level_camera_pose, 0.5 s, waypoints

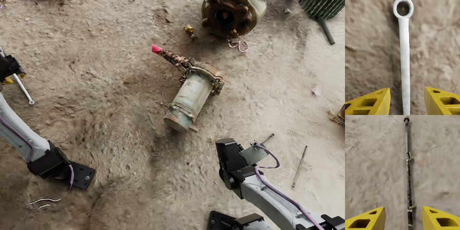R 338 717 161, 63 62 47, 58 3 -82, 35. L -549 709 439, -5 100 7, 78 0 62, 32. Camera 747, 8 91 40, 100 -9 0
R585679290563562547558503418035 L363677360495600507578500562032

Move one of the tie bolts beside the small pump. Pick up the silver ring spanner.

R585683290563563545557502418035 L361682362494599509578499562032
